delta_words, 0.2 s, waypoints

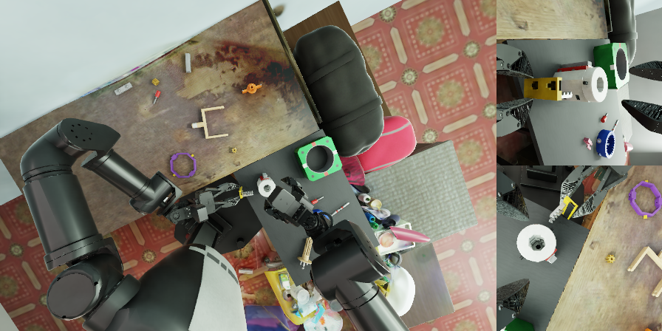R 89 688 -158, -32 93 17, 61 7 79, 77. L -36 787 -185, 85 49 16, 18 2 -98, 28. Camera 819, 0 99 -11, 100 0 0

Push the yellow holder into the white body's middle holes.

R left 4 down 1 near 3 ccw 1 tipright 1 open 1 L right 1 down 5 tipaway 0 close 28
